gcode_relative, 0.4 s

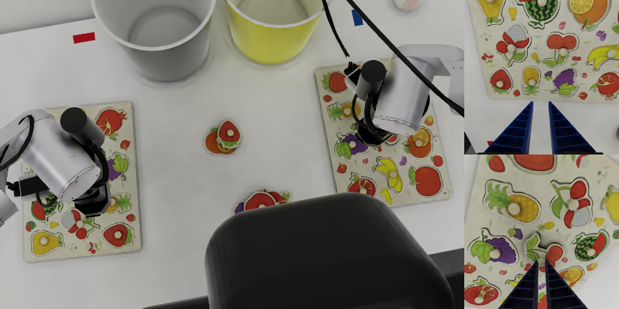R 321 -312 30, 6 -10 -99, 42 -90 12, 11. L 309 223 81, -1 0 -100, 100 -3 -1, 24. Camera 104 31 1112, 21 -4 -98, -20 -98 0

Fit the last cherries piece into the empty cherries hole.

T1 G91 G1 X-1.2 Y-1.0 Z-1.2 A0.0 B-0.5 C-1.0 S0.0
T2 G91 G1 X0.0 Y0.0 Z-0.3 A-0.1 B-0.1 C0.0 S25.1
